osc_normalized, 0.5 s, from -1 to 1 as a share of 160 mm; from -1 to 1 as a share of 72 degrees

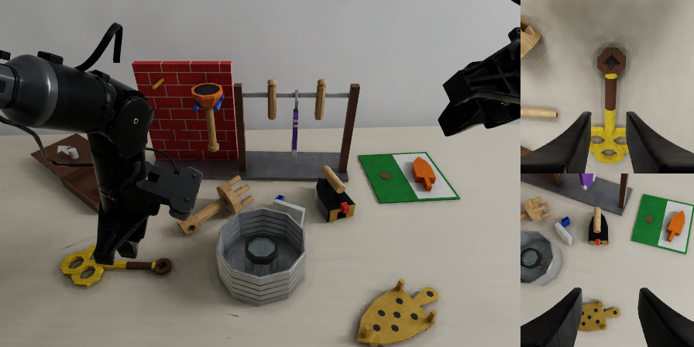R 316 -230 273, 51 19 -84, 31 -95 -3, 45. L 344 170 63, 4 16 -99, -100 6 -3, 28. Camera 5 -20 452, 78 1 -62, 0 -100 -2

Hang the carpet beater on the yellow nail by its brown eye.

[0.000, 0.000, 0.000, 0.000, 0.000, 0.000, 0.08, -0.010, 0.036, -0.235, 0.013, 0.024, -0.002, 0.42]
